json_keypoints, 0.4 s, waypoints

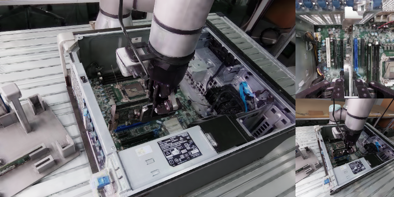R 478 -79 127, -2 3 -100, -100 3 2, 16. Camera 717 -272 491, -55 39 -74, 41 90 16
{"arm": {"points": [480.7, -81.8, 246.5, 496.2, -79.2, 126.2, 460.6, -78.0, 126.9]}}

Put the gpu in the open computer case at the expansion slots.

{"arm": {"points": [478.4, -83.6, 220.8, 486.9, -80.3, 100.7, 466.7, -79.7, 101.0]}}
